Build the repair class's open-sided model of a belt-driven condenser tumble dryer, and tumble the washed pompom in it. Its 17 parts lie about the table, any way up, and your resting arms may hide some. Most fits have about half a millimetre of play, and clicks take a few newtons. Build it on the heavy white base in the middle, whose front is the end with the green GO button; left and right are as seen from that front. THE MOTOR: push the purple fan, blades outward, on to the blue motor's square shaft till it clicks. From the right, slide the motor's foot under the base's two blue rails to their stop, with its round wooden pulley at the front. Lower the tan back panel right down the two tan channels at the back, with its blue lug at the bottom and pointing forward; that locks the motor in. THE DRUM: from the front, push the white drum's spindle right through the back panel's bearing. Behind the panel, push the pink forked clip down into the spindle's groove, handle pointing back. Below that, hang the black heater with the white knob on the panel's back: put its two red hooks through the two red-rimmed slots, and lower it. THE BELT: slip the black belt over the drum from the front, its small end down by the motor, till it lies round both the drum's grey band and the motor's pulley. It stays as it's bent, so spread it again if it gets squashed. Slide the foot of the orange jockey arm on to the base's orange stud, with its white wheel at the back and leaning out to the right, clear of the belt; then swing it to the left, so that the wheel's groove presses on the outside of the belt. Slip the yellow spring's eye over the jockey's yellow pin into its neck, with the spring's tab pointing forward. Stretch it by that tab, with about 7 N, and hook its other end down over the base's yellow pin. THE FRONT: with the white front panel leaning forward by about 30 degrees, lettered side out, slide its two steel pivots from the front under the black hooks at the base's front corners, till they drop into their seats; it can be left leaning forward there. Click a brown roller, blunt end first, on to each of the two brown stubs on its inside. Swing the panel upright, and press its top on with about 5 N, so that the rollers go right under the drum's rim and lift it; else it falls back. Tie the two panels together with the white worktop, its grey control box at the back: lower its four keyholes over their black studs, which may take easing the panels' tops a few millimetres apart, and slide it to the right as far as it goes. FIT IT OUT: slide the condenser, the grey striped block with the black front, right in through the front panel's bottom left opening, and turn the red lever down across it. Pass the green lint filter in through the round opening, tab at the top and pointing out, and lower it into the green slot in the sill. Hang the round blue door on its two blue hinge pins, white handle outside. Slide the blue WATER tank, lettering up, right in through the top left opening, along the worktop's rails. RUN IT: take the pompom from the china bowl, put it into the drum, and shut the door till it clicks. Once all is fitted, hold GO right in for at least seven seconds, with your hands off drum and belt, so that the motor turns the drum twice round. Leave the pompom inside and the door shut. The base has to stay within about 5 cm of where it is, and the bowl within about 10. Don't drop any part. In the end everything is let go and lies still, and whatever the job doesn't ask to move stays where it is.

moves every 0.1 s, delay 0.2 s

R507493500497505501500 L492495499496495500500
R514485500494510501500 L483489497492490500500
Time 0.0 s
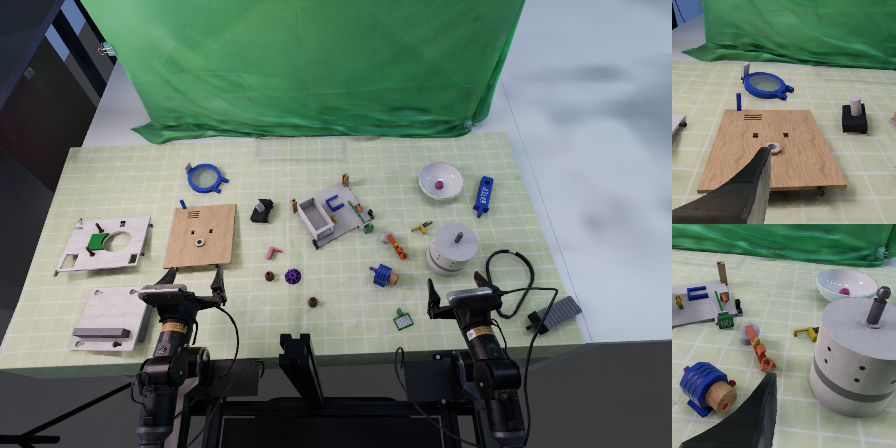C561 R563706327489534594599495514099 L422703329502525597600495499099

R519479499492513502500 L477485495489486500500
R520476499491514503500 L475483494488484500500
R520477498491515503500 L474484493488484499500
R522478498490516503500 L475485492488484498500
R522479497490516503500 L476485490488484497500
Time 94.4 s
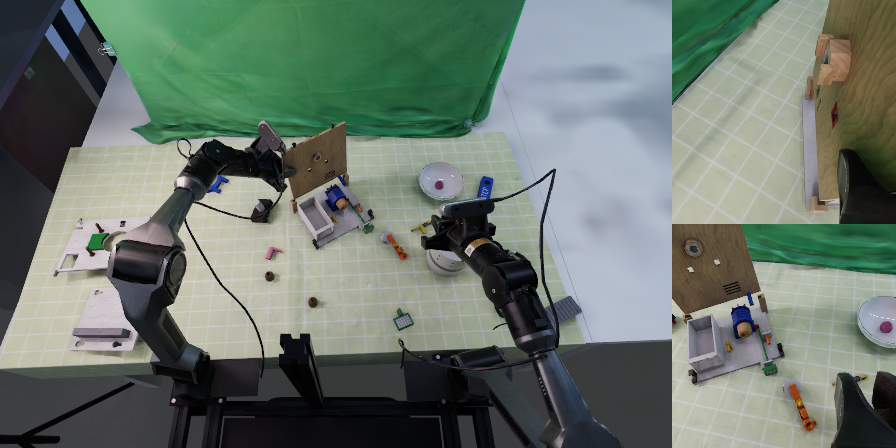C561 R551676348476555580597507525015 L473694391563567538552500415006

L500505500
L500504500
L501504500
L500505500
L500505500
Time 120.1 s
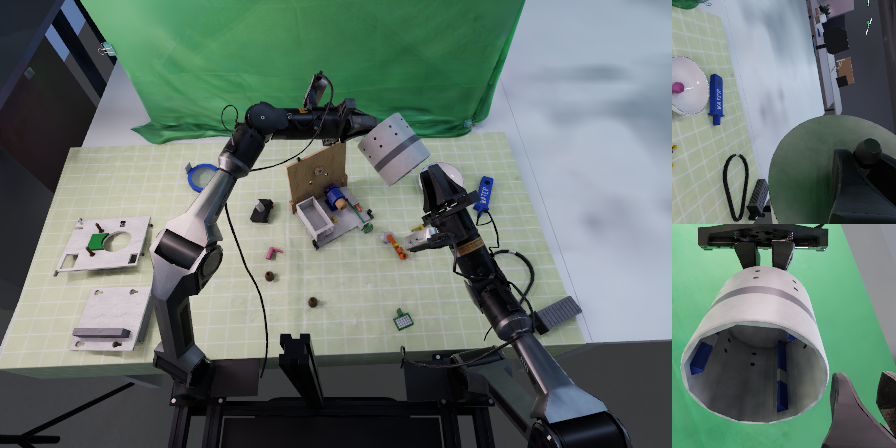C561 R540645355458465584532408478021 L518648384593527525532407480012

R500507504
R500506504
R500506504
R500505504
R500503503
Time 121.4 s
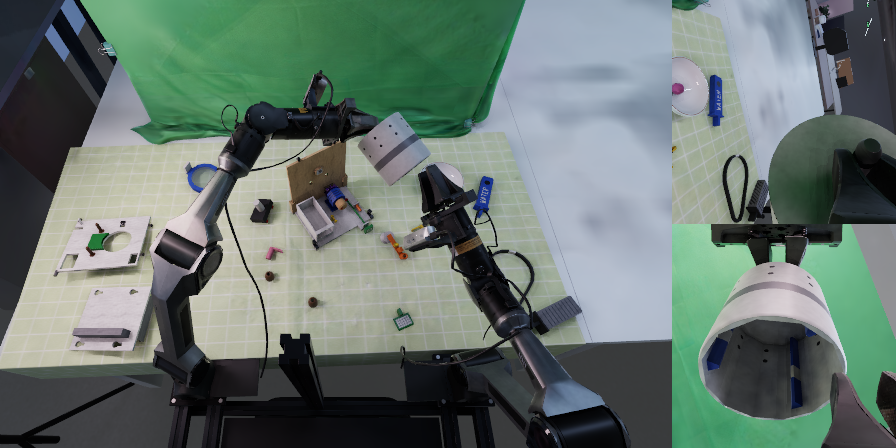C561 R540647356458468585531407480021 L518648384593527525532407480012

R495491515
R495489513
R495490511
R496491507
R497492506
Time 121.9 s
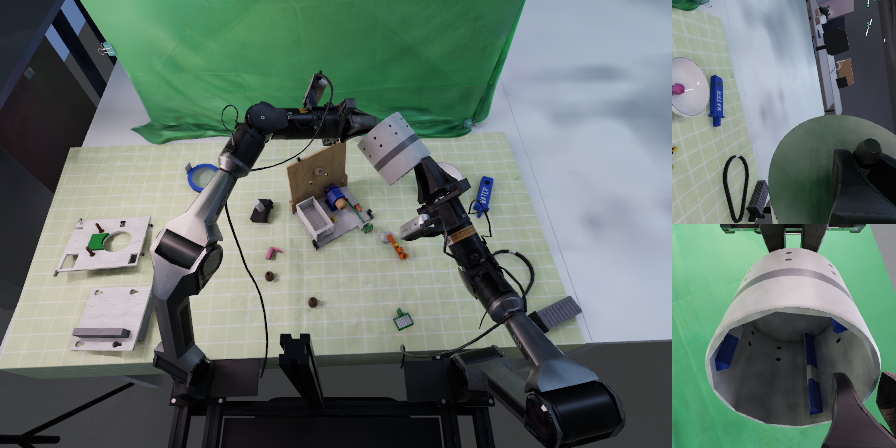C561 R538648363458470586530406482021 L518648385593527525532407480012

R496492507
R497493506
R497493506
R496493507
R497493506
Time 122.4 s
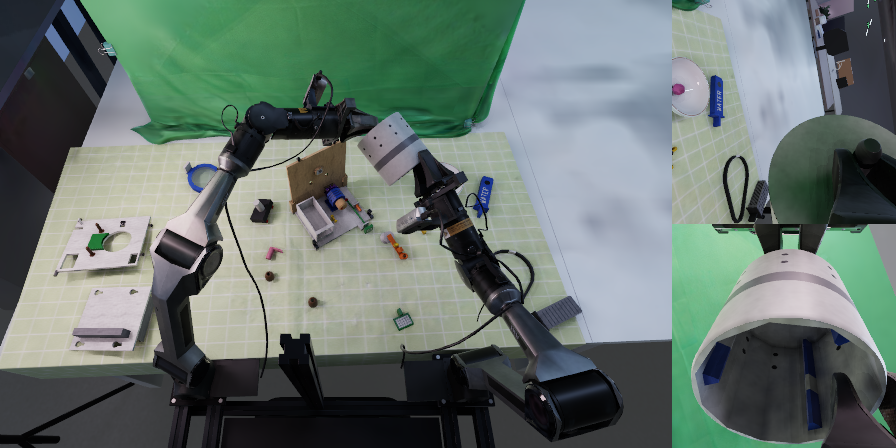C561 R537647365458470586530406482021 L518648385593527525532407480012

R498494504
R499495502
R499496501
R499496501
R499496501
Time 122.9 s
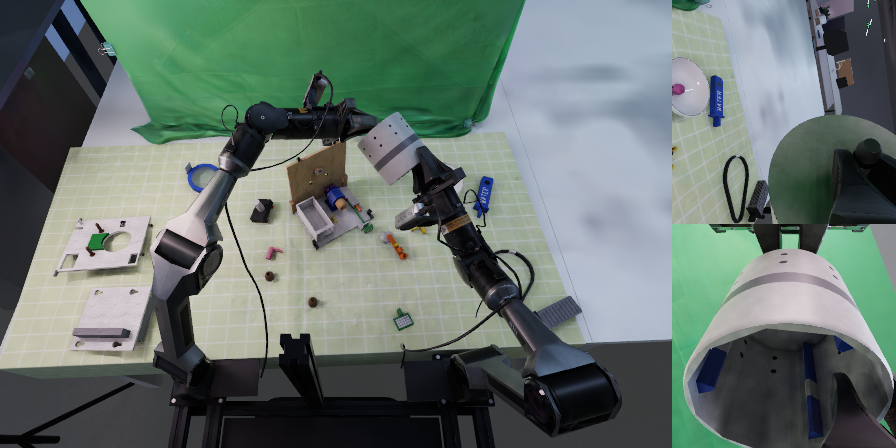C561 R536646367458470586530406482021 L518648385593527525532407480012

R500497501
R500498500
hold
hold
hold
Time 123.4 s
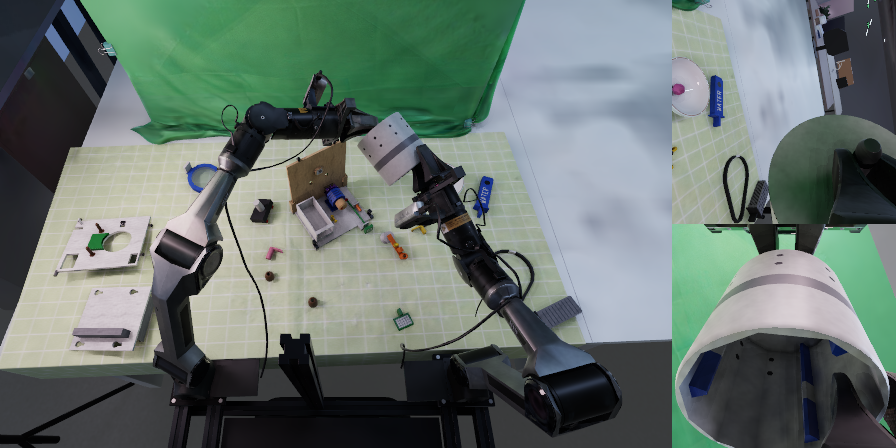C561 R536645367459470586530407482021 L518648385593527525532407480012

R500499500500500500479
R500499500500500500479
R500500500500500500493
hold
hold
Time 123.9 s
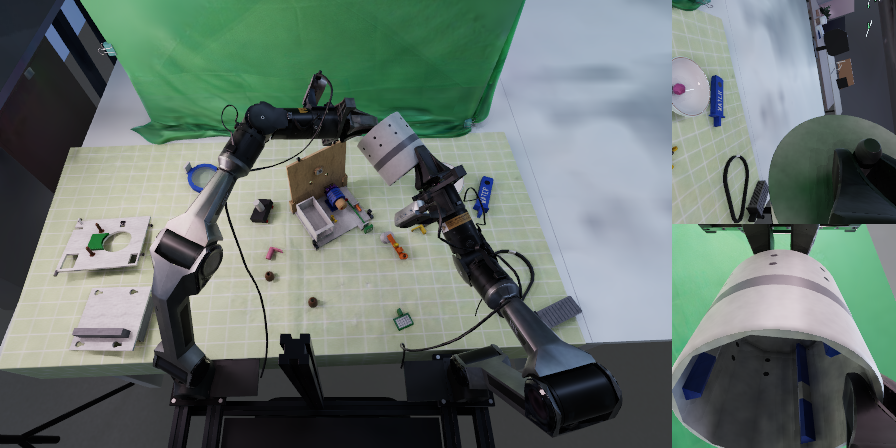C561 R536645367459469586531407481005 L518648385593527525532407481012

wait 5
L500499500500500500514
L500499500500500500511
L500499499500500500507
hold
hold
hold
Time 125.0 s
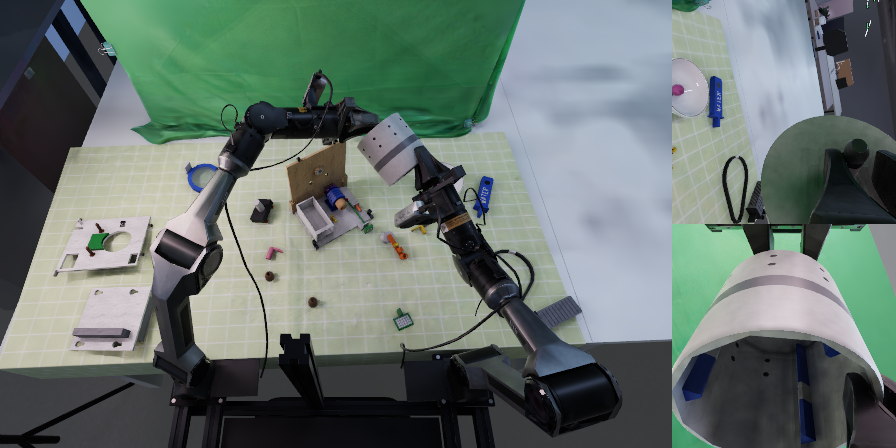C561 R536645367459470586531407482005 L518647385593526525532407480022

L492499498
L486497496
L484496494
L488496495
L490497495
L491498495
L490498496
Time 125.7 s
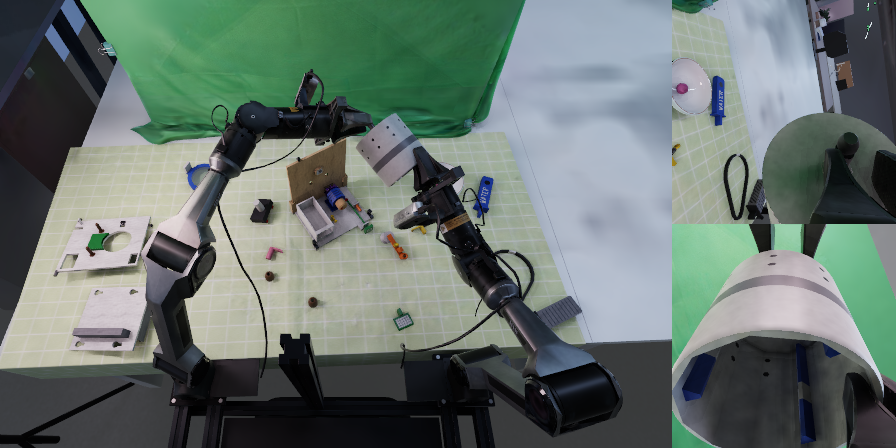C561 R536645367458470586531407482005 L514646384593526526532407481022

R501496499 L490502496
R500491498503499502496 L491508496
R500491498503499502496 L492510496498502502500
R500491498503499502496 L495510497498502502500
R500492498502500502496 L497510498498502502500
